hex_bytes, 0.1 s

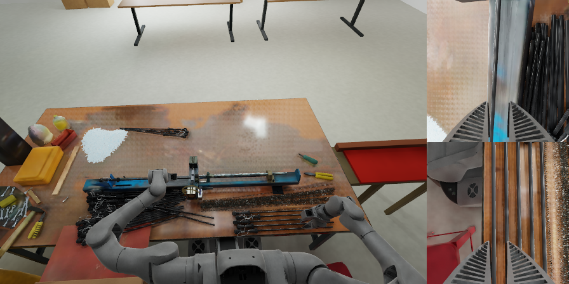R 478 1221 424, -18 98 8, -3 -9 100, 22. L -352 1134 668, -24 86 45, 7 48 -88, 29. Camera 1295, -2 76 65, 100 2 0

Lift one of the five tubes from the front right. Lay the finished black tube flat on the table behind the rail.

7F67F681981D801807D087FB7F080F80080081BBF2
